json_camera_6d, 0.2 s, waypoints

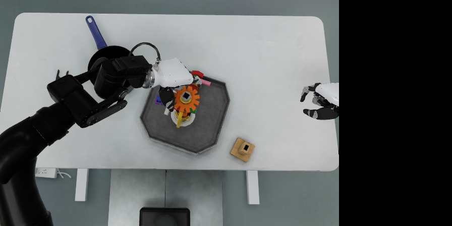R 390 -22 872, -70 28 66, -16 -96 24, 23, tips -54 116 196, -56 176 187, -64 128 153, -84 130 144, -104 131 134. L 44 -43 831, 41 66 62, 76 -63 16, 83, tips 38 100 194, 36 202 184, 56 131 159, 76 135 150, 96 137 141. Camera 993, 0 -24 -97
{"right": {"position": [0.390, -0.022, 0.872], "rotation": [-0.696, -0.064, -0.715, -0.155, -0.959, 0.237], "gripper": 0.023, "thumb": [-0.054, 0.116, 0.196], "index": [-0.056, 0.176, 0.187], "middle": [-0.064, 0.128, 0.153], "ring": [-0.084, 0.130, 0.144], "little": [-0.104, 0.131, 0.134]}, "left": {"position": [0.044, -0.043, 0.831], "rotation": [-0.500, -0.409, 0.764, 0.763, -0.626, 0.164], "gripper": 0.083, "thumb": [0.038, 0.100, 0.194], "index": [0.036, 0.202, 0.184], "middle": [0.056, 0.131, 0.159], "ring": [0.076, 0.135, 0.150], "little": [0.096, 0.137, 0.141]}}

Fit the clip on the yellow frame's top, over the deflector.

{"right": {"position": [0.390, -0.022, 0.872], "rotation": [-0.696, -0.064, -0.715, -0.154, -0.959, 0.236], "gripper": 0.027, "thumb": [-0.054, 0.116, 0.196], "index": [-0.056, 0.175, 0.187], "middle": [-0.064, 0.128, 0.153], "ring": [-0.084, 0.130, 0.144], "little": [-0.104, 0.131, 0.134]}, "left": {"position": [0.044, -0.043, 0.831], "rotation": [-0.500, -0.409, 0.763, 0.763, -0.625, 0.165], "gripper": 0.088, "thumb": [0.038, 0.100, 0.194], "index": [0.036, 0.202, 0.185], "middle": [0.056, 0.131, 0.159], "ring": [0.076, 0.134, 0.150], "little": [0.096, 0.137, 0.141]}}
